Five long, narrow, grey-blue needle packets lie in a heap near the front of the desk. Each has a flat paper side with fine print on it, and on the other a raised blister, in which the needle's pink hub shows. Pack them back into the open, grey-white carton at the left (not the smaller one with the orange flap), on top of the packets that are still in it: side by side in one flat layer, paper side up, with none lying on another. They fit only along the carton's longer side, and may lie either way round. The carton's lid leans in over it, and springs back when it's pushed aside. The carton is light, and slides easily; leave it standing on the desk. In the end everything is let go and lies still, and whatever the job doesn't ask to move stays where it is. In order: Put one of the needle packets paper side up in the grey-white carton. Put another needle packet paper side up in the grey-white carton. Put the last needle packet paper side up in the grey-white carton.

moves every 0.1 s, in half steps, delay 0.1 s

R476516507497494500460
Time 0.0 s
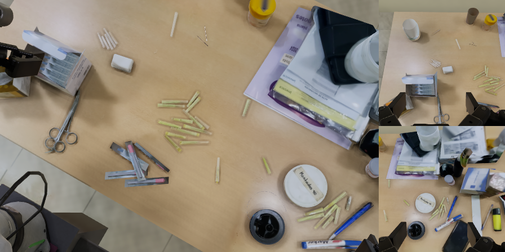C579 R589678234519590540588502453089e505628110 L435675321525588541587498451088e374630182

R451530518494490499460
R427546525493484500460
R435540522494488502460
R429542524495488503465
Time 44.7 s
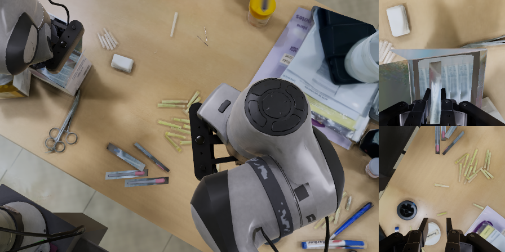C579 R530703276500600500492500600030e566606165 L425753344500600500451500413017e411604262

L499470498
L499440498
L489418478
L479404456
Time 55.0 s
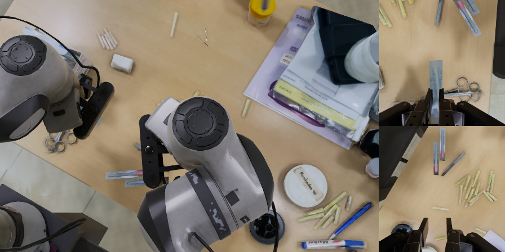C579 R509716275500600500491500600030e555603174 L443741308500600499451499413012e385602234

R436552497 L444448532
R436554497 L444456538
R434556498e417496532 L440466543
R427560498 L434472552
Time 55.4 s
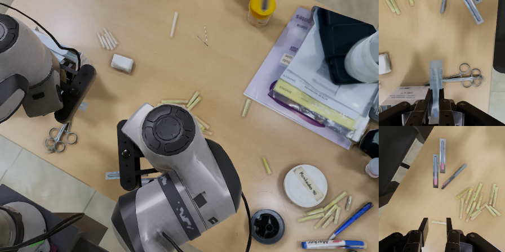C579 R498723274500600500492500600030e546602178 L436735314502600500452500412012e380604231

R440552499 L443478544
R438552500 L442486549
R437554501 L441496555499502506490
R429558504 L435504564497502507490
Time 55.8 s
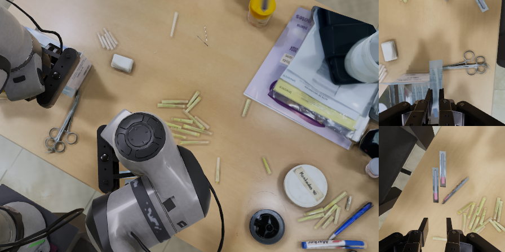C579 R488730273499600500493500600030e534602181 L429733322503600500452502412012e379604232

R443550506 L442506556499502508490
R441552508501496494500 L461506555499502508490
R436556507501496494500 L480508554499502506490
R425560505 L494508556
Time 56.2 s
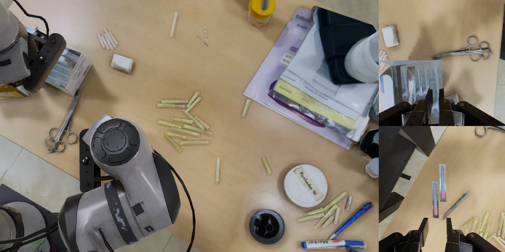C579 R478737272498600500494500600030e520604182 L422734329502600500452500412012e382603236

R439552504499496496500 L501508546
R440560506501496494500 L507508544
R444564508 L514506544
R443564509 L519504543
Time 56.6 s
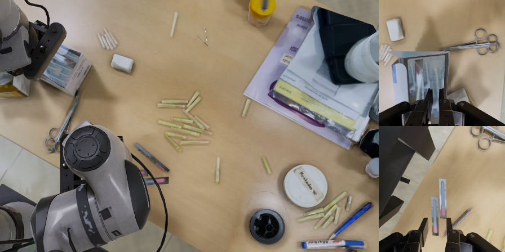C579 R467745271500600500494500600030e505609183 L422735336501600500451500413012e388602243

R451558508e417546511 L517504537
R464556508e429542511 L511502526
R477552509 L507500517
R486548508 L504498509
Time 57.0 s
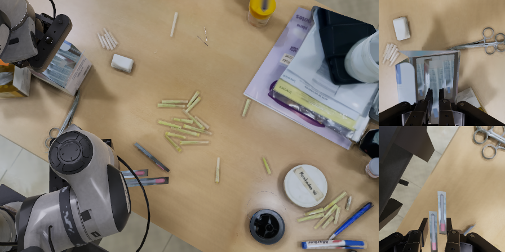C579 R462752271501600500495500600030e496614184 L423736340500600500451500413012e392602247

R489542505 L502496506
R492534506 L503496505
R489528505498496504500 L503496505
R488524504498496504500 L504496502
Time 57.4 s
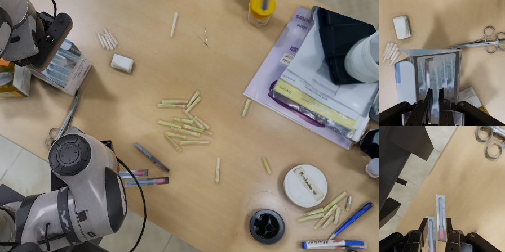C579 R461758272502600501494499600030e491617185 L423736340500600499451499413012e393602248

R487524502498496504500 L503496500
R487524502498496504500
R488520501498496504500
R490514503498496504500
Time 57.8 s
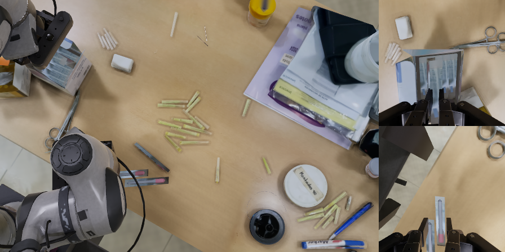C579 R461761272502600501494500600030e489619186 L424736341500600500451500413012e392602248

R490508503498496504500
R488504501498496504500
R488504501499496506500
R487504499499496506500
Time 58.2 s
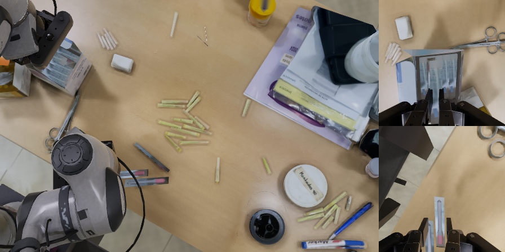C579 R461762272502600501494500600030e488619187 L424736341500600500451500413012e392602248

R490502500
R496502501
hold
hold
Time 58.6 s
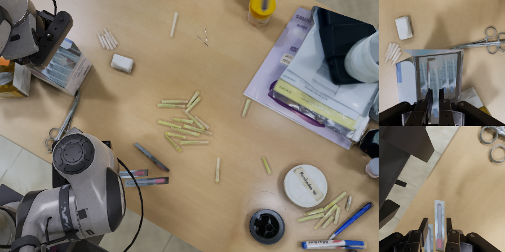C579 R460762272500600500492500600030e488620187 L424736341500600500451500413012e392602248

hold
hold
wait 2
R500522500 L498524494
R500546500 L496548488
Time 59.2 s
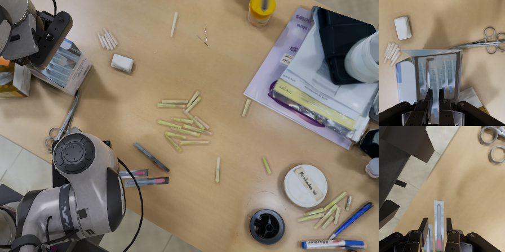C579 R459762272500600500492500600030e488620188 L424736341500600499451499413012e393602248

R501554502 L495566486
R505554504 L493578490
R503542505 L492580499
R500528507 L493576505505502504490
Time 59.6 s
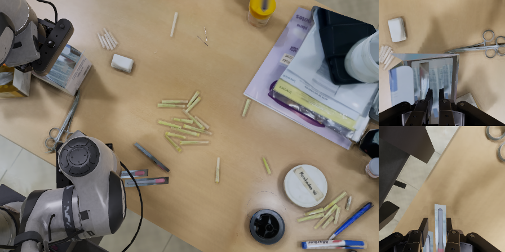C579 R460769272500600500493500600030e486623190 L424742338502600497452499412012e395602250

R497516507 L491558509506502505490
R496510505 L491542511506502505490
R496504505 L491526511506502505490
R498502504 L492518513505502504490
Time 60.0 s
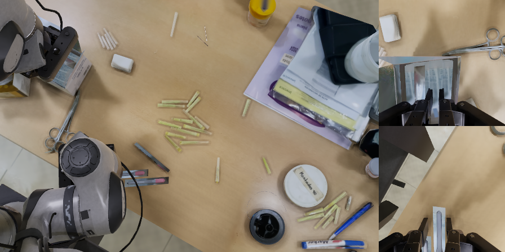C579 R460772272500600500492500600030e484625191 L424748337501600497452498412012e401602255

R498502504 L492516513507502503490
Re492506496 L492520513506502501490
Re491506494 L494522509
L495524506
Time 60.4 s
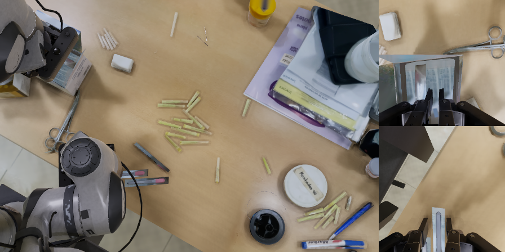C579 R460773272500600500493500600030e483625191 L423749338501600498452499412012e402602256

L495520506
L495518506
L495516506
L495514506
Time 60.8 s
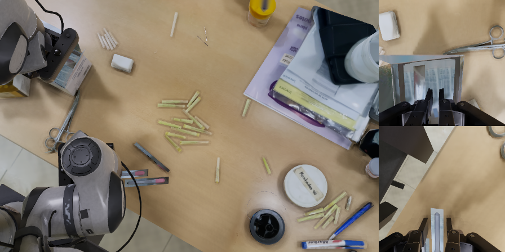C579 R459773273499600500492499600030e483626191 L423751338501600498452499412012e404603257

L495512506
L495510506
L500510517
L505510528
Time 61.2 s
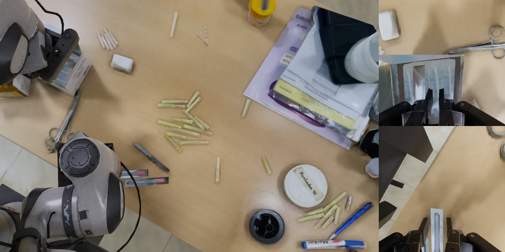C579 R459773273500600501492499600030e482626190 L423751338501600498452499412012e405603257

L508508536
L509508543
L506508535502502506490
L503508525
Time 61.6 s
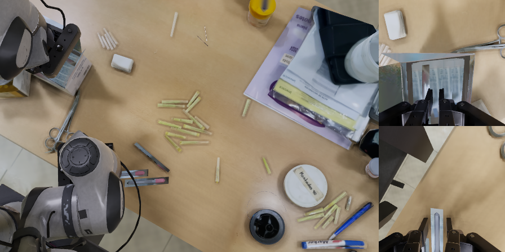C579 R459773273500600501492499600030e482626190 L425751342502600499452500412012e409603259

L500506514
L501506509
L501504504
L500504503
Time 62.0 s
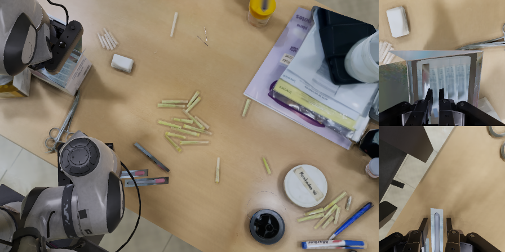C579 R459773273500600501492499600030e482626190 L425752344501600499451500413012e411604261

L497504492
L492502481
L487502472
L486502466
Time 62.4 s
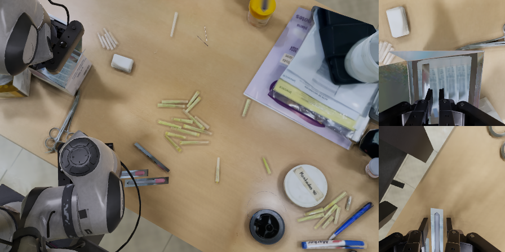C579 R459773273500600501492499600030e482626190 L425752344500600499451499413012e411604261

L485500462
L486500463
L486500463
L486500463
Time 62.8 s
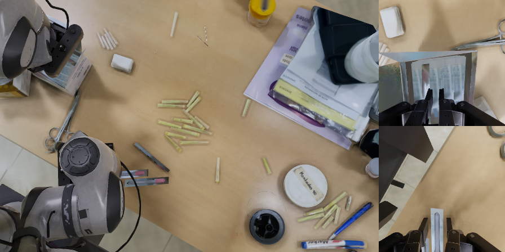C579 R459773273500600500492500600030e482626190 L424752342499600499450498414012e410604260

L485500462
L486500460
L490500465
L492500471
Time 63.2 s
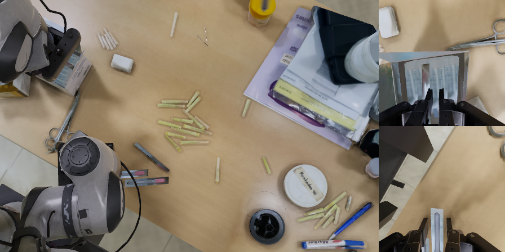C579 R459773273500600500492500600030e482626190 L423752339499600499450498414012e408603259

L494500475
L495500479
L495500479
L494500482
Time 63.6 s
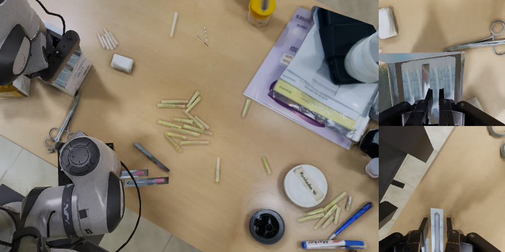C579 R459773273500600500492500600030e482626190 L423752338499600499450498413012e406603258

L494500482
L497500485
L499500491
hold
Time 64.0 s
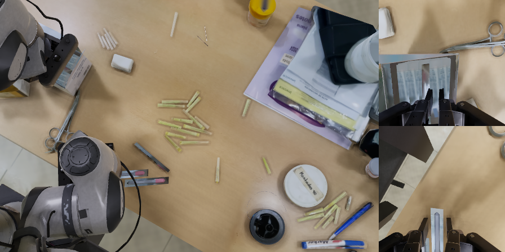C579 R459773273500600500492500600030e482626190 L422752336500600499451499413012e404603257

hold
L501500504
L500500507
L500500507
L500500507
L500500507
L500500507
L500500507
L500500507
L499500506
L501500504
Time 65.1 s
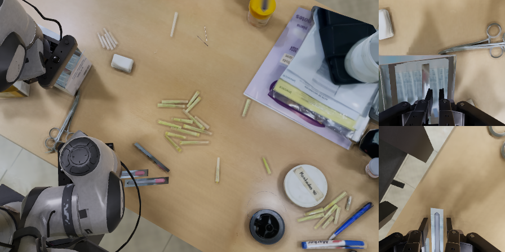C579 R459773273500600500492500600030e482626190 L422752336500600499451500413012e403602256

hold
hold
hold
hold
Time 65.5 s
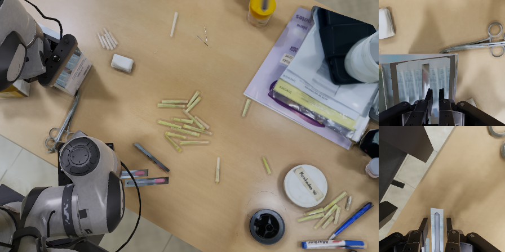C579 R459773273500600500492500600030e482626190 L422752336500600500451500413012e403602257

hold
hold
hold
L500500497500498500514
L500500497500498500506
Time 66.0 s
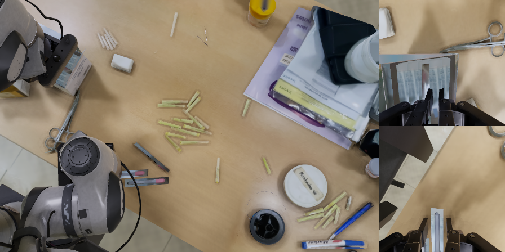C579 R459773273500600500492500600030e482626190 L422752336500600500451499413012e404603257

R500502497499500498470 L500500497500500500506
R500502497499500498470
R502502499499500498474
R499504496499500498483
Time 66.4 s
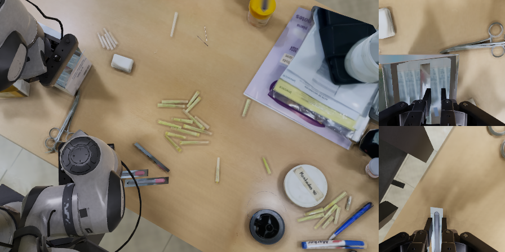C579 R460772273500600500493500600015e482626190 L422752336500600500451499413018e404603257

R498504497499498498488
R499504496499498498488
R498504497499498498488
R498504497
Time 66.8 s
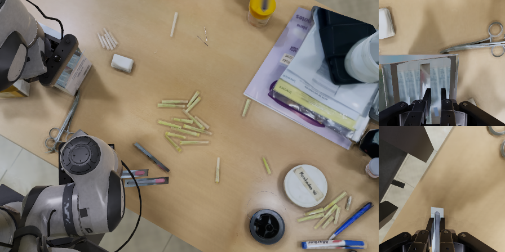C579 R460772273500600500492500600012e482626190 L422752336499600499451499413018e403602256

R498504497
R498504497
R498504497
R498476497 L499468498
R498448497 L499436498
R503422505501500504490 L499402481
R502396513505504514490 L501374467500498493500
R506390518506508525490 L517378448501498492500
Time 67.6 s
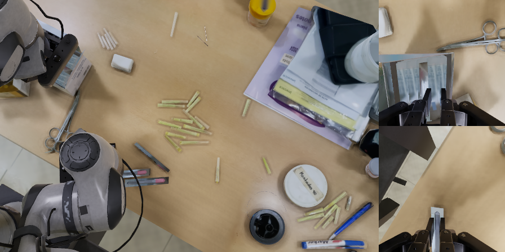C579 R461770273501600499491501600012e483625190 L421747335496600499450497413018e398602252

R512392516506510533490 L530392432502498489500
R518400514507508537490 L542414418503498490500
R513420511506508533490 L536442427501500492500
R516416518509510540490 L541452444494500482514
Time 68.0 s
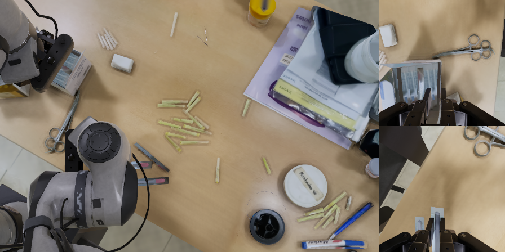C579 R464759277491600501496499600012e492618189 L425734328498600500451499413018e382603238

R519410526513510545490 L544454459486498470514
R515420524512510541490 L539462472486498470511
R520410528513510542490 L550458481480502462500
R521404532514512547490 L561454489479504456500
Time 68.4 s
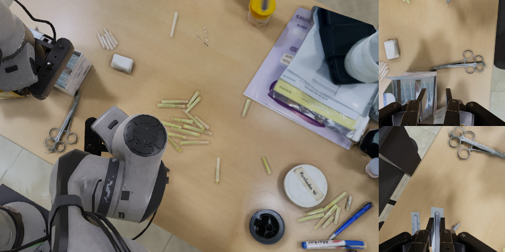C579 R469750282472596504502496600012e503612191 L430729322508600496454500411032e375605232

R513414525514510540490 L555458495479504461500
R517410527513510542490 L559452500480504458500
R519404526511510546490 L564448501477506455500
R511416519509508540490 L557454501482506461500
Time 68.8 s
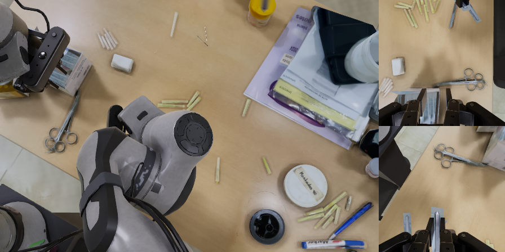C579 R472742287457590510508492599012e511609191 L436725321524596488455500411032e371607234

R519410523510508542490 L560450504480506458500
R524404527511510546490 L564446503479504454500
R520416520509508540490 L557452504481504460500
R526410526510510542490 L558448505481504457500
